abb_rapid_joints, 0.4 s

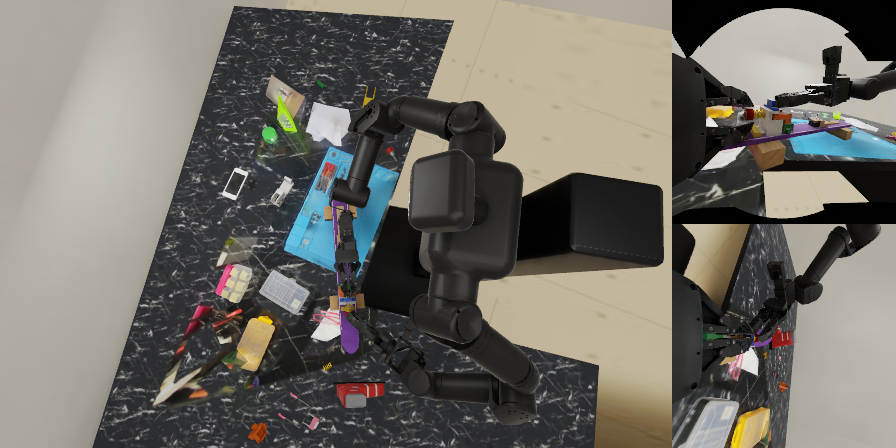R joints 131 -154 -81 -96 -37 -8 21, 204 221 127, -27 93 -26, 96 28 0, 8. L joints 61 21 24 -104 -73 -40 36, 176 293 93, 89 -42 -18, -23 -9 -97, 31. Camera 245 211 1259, 4 -19 -98, -98 -21 0
T_ROB_R: MoveAbsJ [130.8,-153.8,-80.6,-95.8,-37.4,-8.2,21.5], vmax, fine, tool0;
T_ROB_R: g_MoveTo 7.8;
T_ROB_L: MoveAbsJ [61.3,21.5,24.1,-104.3,-72.9,-39.7,36.0], vmax, fine, tool0;
T_ROB_L: g_MoveTo 31.2;

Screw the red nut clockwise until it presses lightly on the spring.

T_ROB_R: g_MoveTo 22.8;
T_ROB_L: MoveAbsJ [61.3,21.5,24.1,-104.3,-73.0,-39.7,36.0], vmax, fine, tool0;
T_ROB_L: g_MoveTo 31.5;
